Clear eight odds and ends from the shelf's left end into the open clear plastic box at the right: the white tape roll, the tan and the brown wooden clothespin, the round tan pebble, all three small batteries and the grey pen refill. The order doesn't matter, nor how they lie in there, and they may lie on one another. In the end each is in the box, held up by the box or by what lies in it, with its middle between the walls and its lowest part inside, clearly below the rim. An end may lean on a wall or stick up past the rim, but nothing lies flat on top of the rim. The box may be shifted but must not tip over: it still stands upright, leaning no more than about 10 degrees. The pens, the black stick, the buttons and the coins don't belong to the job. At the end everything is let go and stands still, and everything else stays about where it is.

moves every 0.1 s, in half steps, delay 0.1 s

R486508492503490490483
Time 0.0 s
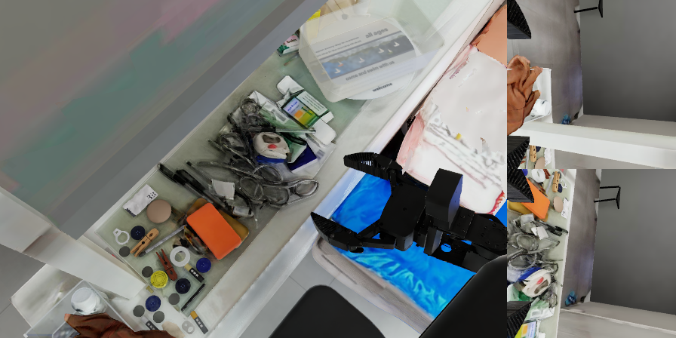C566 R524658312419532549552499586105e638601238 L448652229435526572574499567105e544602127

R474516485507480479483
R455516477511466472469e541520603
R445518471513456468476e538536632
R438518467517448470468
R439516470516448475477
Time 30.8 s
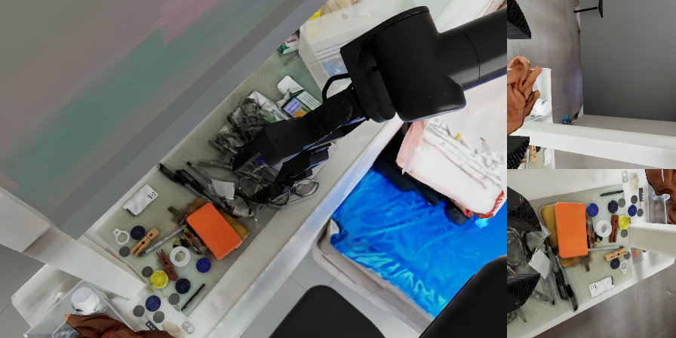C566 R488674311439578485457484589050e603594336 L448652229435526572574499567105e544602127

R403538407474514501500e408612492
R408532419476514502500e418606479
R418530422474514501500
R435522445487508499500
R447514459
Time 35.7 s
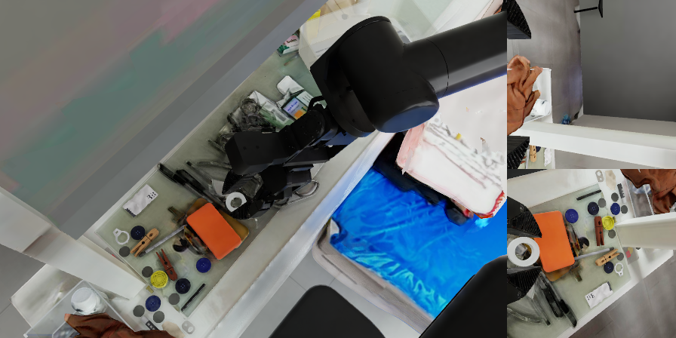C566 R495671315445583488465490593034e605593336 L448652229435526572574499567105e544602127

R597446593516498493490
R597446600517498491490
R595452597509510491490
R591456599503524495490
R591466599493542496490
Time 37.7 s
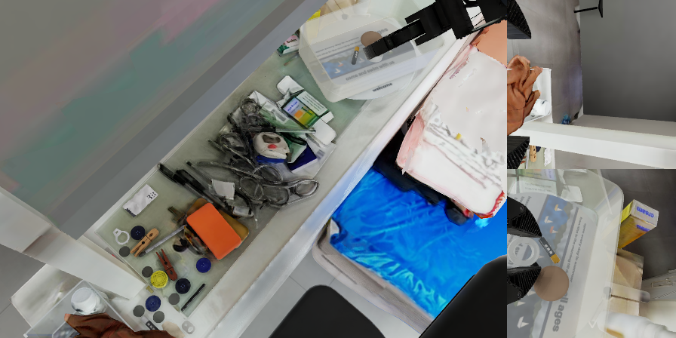C566 R560674393450584523573526562035e626563325 L448652229435526572574499567105e544602127

R502502501500500500512
R503502499500500500506
hold
hold
hold
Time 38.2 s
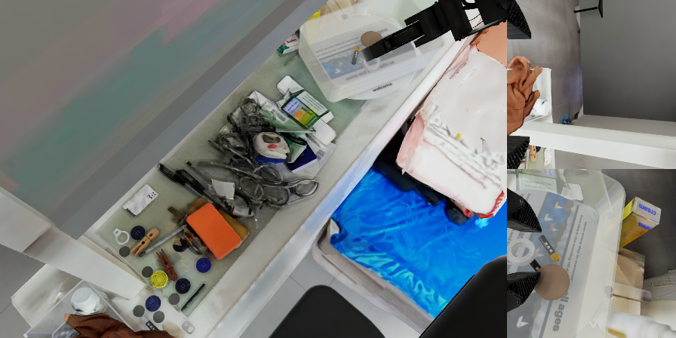C566 R560675393450584523574526562047e626562325 L448652229435526572574499567105e544602127

hold
R498484495
R498464492
R486436476501490503500
R473418462502478505500
R447424431504462514500
R426436411505450519500
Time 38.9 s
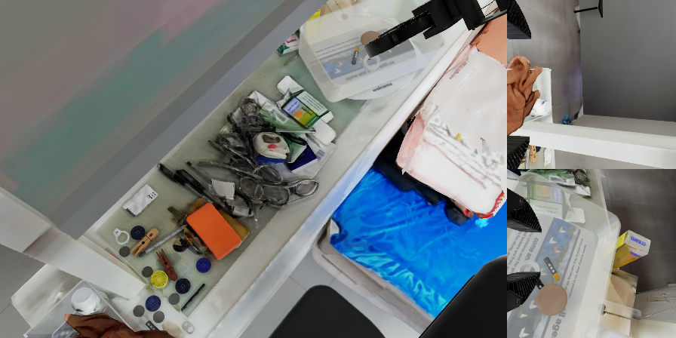C566 R555660385444581516562528573047e628556321 L448652229435526572574499567105e544602127

R413464389508446523500
R409482389510448526500e498494499
R405502383511450529494e493512512
R407514384513450530494
R403522383511454529489
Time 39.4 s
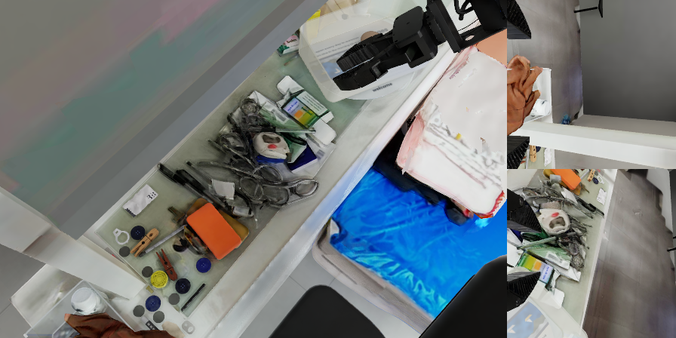C566 R532656358424564492513527595043e628557321 L448652229435526572574499567105e544602127

R400526391513460526492
R398532395512466516489
R397538398510468506492
R391540404510468503488
R388540410510468506491
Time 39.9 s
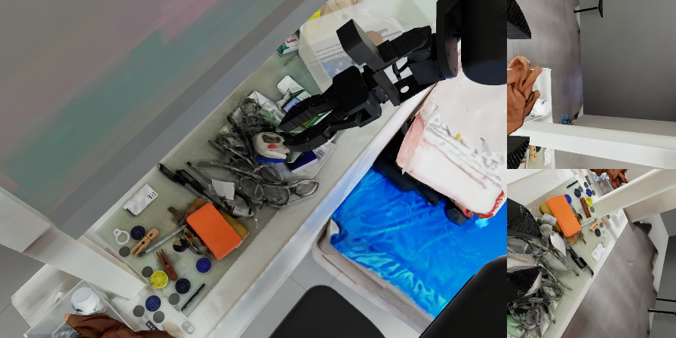C566 R504667329423558472476515596027e619578330 L448652229435526572574499567105e544602127

R385540415509470508488
R386542422509470508492
R382538425511470509495
R378536427510470510500e407620498
R383530434508472511500e407612487
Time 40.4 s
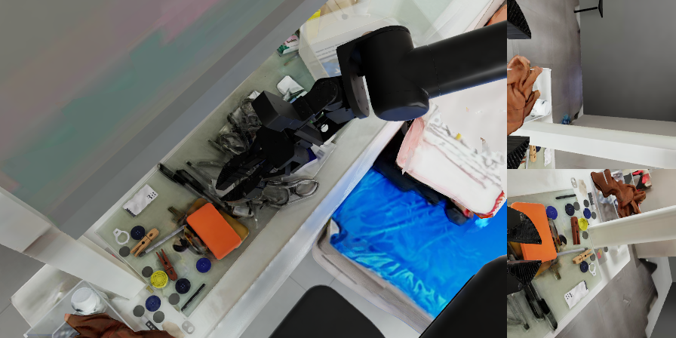C566 R479677311429557458451504587019e602600335 L448652229435526572574499567105e544602127

R392528444504478509500
R417522460504488505500
R432512471503496504500
R464506487
R486502497
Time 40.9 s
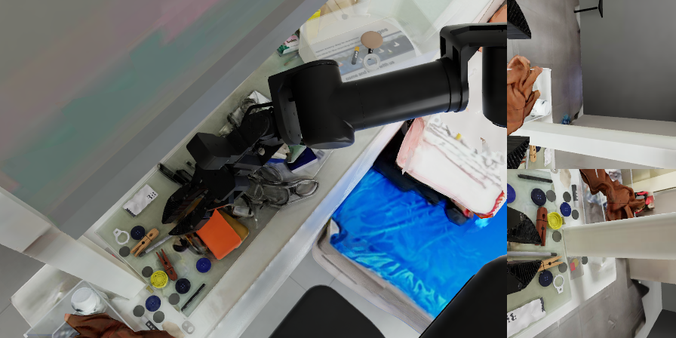C566 R460682300431554452442500582018e586616332 L448652229435526572574499567105e544602127

R499502506
R500500504
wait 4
R494510499
R489522496
R488532493498498499500
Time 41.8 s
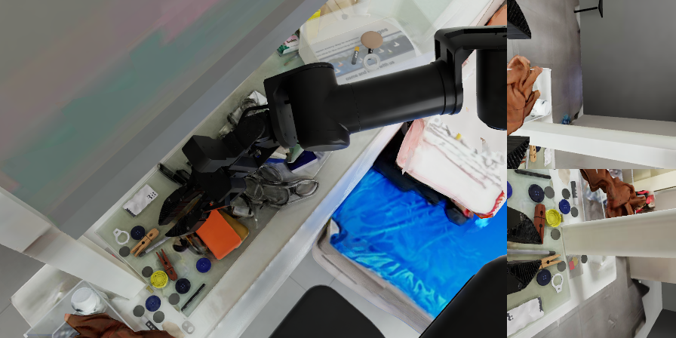C566 R459684300431555452443499582018e584618332 L448652229435526572574499567105e544602127

R491536492
R496532495
R498526495
R500518496
R500512496
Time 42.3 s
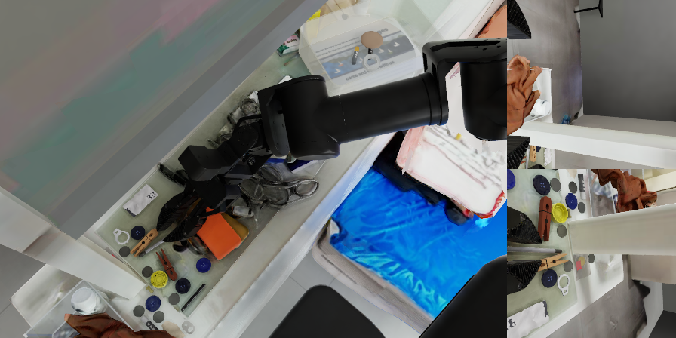C566 R457690300432555452442500582018e581621330 L448652229435526572574499567105e544602127

R501506498500500500491
R501502498500500500491
R500500496500500500484
R499502497500500500488
R501502498500498500494
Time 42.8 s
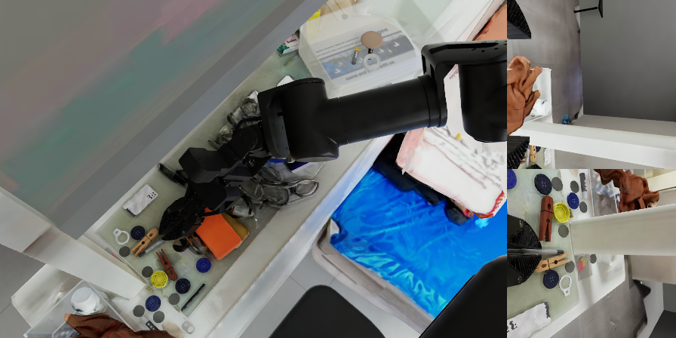C566 R457691300432555452442500582005e580621329 L448652229435526572574499567105e544602127

hold
hold
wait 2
R498484495
R497466494
R492448493499502502496
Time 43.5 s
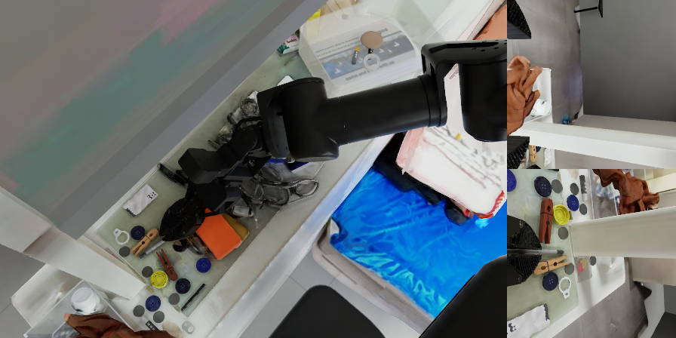C566 R458689298433555451441500581005e581620330 L448652229435526572574499567105e544602127

R489438496
R508446502499504502496
R527456513
R564472533500506500496
R590478544500510500496
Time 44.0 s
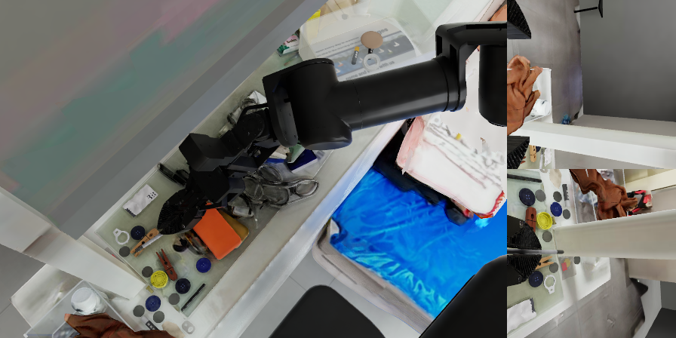C566 R465677302430554454445500584005e592611333 L448652229435526572574499567105e544602127

R608474561498512499496
R613466568497512501496e605424497
R612458579499512502496e598410493
R612456579498512499496
R608452581498512499496
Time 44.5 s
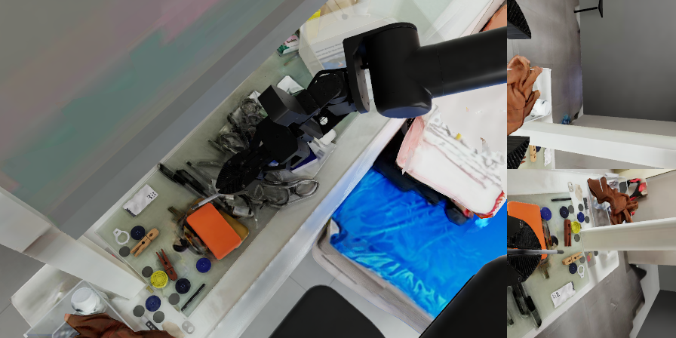C566 R492666321425553461455502589005e613590333 L448652229435526572574499567105e544602127

R604450584497512501496
R605454587498514499496
R607462592498516495496
R606466594493522487496
R604470597493530480496
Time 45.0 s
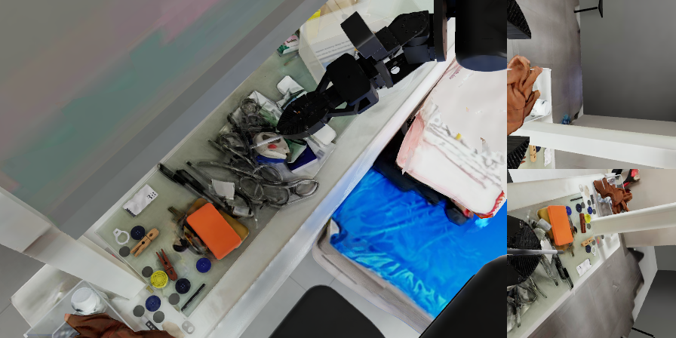C566 R515656341421553468467507594005e621567329 L448652229435526572574499567105e544602127

R602476601493532480496e496404479
R599480601492534482496e488420484
R600494604492534482496
R597498605494534483496
R590516610494536485496
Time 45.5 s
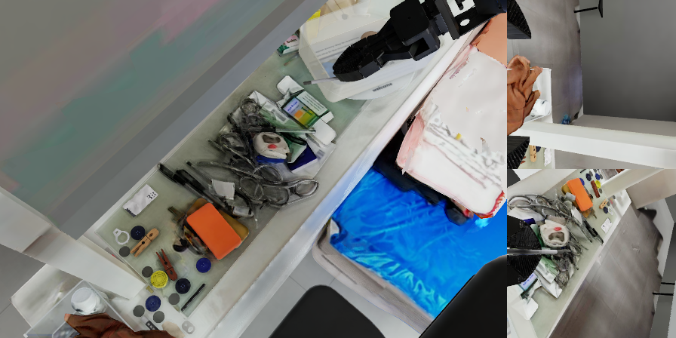C566 R542652370424564490502517598005e621553326 L448652229435526572574499567105e544602127

R581528612492536489496
R560558598491534491496
R539578586495532493496
R512582557497522498496
R500576541497514498496
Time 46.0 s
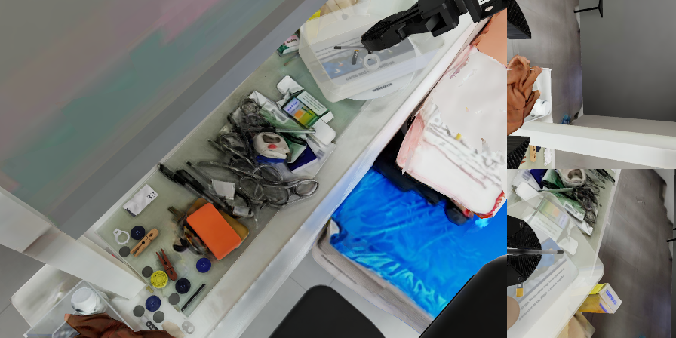C566 R554666390428569505527521594005e621561329 L448652229435526572574499567105e544602127

R493558526
R489540519
R494520510502500501514
R496508503501500503513
R499500502502500501511
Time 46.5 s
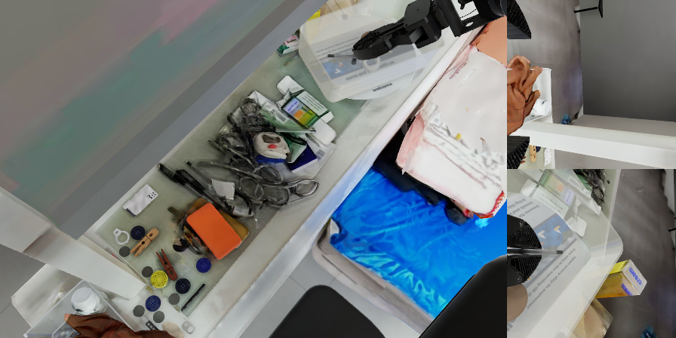C566 R552675394428569507529521593014e620572331 L448652229435526572574499567105e544602127

R498502499500500500505
hold
hold
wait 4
R503482495
R503466490
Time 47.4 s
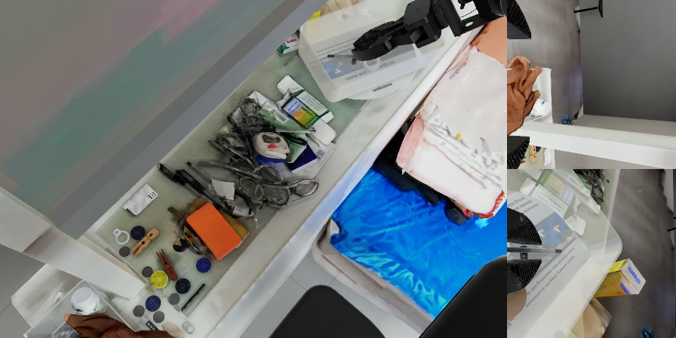C566 R552673393428569506529522593017e620568330 L448652229435526572574499567105e544602127

R501440478502492501500
R495424460502484501500
R472424436505468503500
R451432415508456507500
R431456399507450513500
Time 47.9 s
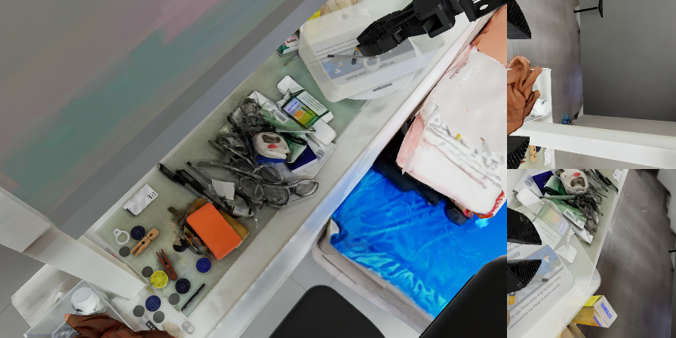C566 R548659380427568493508520598017e621559329 L448652229435526572574499567105e544602127

R418472397507450516500
R409492392507450520500
R407498393507450525500
R406508397507454529500
R406512401506456531500
